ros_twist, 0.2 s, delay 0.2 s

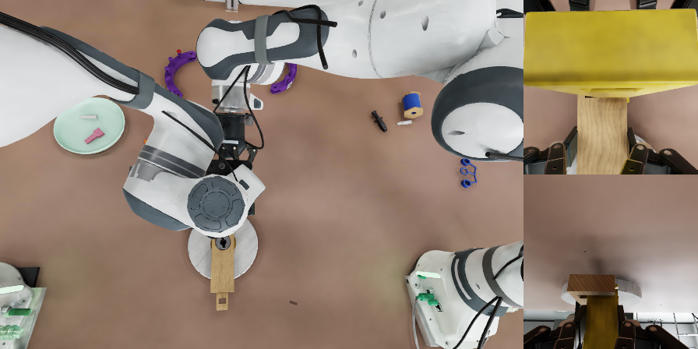R 239 15 75, -81 1 -59, 0 -100 -2, 36. L 178 26 43, 24 0 -97, 0 -100 0, 53. Camera -3 7 706, 38 -11 -92, -4 -99 10

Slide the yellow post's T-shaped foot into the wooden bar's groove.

right_twist: {linear: {x: -0.001, y: 0.014, z: 0.000}, angular: {x: 0.00, y: 0.00, z: 0.00}}
right_gripper: {position: 0.000}
left_twist: {linear: {x: 0.000, y: 0.000, z: 0.000}, angular: {x: 0.00, y: 0.00, z: 0.00}}
left_gripper: {position: 0.013}
